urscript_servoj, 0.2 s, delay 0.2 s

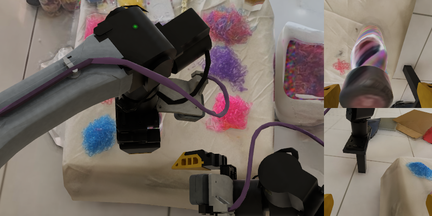R joints 56 66 11 33 -33 -17, 91 -9 335, -3 95 -31, 100 5 7, 92. L joints -49 106 94 -82 0 34, 217 63 362, -5 6 -100, -99 -12 4, 79. Camera 1 3 1080, 31 3 -95, 6 -100 -1
servoj([0.9841, 1.1581, 0.2000, 0.5728, -0.5801, -0.2954]) # right
rq_move(3) # right
servoj([-0.8531, 1.8530, 1.6480, -1.4389, -0.0023, 0.5963]) # left
rq_move(38) # left

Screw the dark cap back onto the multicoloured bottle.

rq_move(0) # right
servoj([-0.8588, 1.4985, 1.5216, -1.3280, -0.0026, 0.6180]) # left
